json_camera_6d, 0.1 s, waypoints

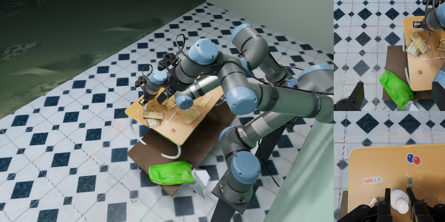R -130 -48 1431, -31 40 86, 63 -59 50, 23. L -1 -59 959, -37 38 85, 63 -57 53, 88. Camera 1073, 0 -69 -73
{"right": {"position": [-0.130, -0.048, 1.431], "rotation": [-0.710, -0.701, 0.068, 0.633, -0.592, 0.499], "gripper": 0.023}, "left": {"position": [-0.001, -0.059, 0.959], "rotation": [-0.682, -0.731, 0.026, 0.631, -0.570, 0.527], "gripper": 0.088}}

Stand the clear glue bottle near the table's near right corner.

{"right": {"position": [-0.109, -0.108, 1.380], "rotation": [-0.705, -0.706, 0.065, 0.633, -0.585, 0.507], "gripper": 0.000}, "left": {"position": [-0.001, -0.059, 0.959], "rotation": [-0.682, -0.731, 0.026, 0.631, -0.570, 0.527], "gripper": 0.088}}
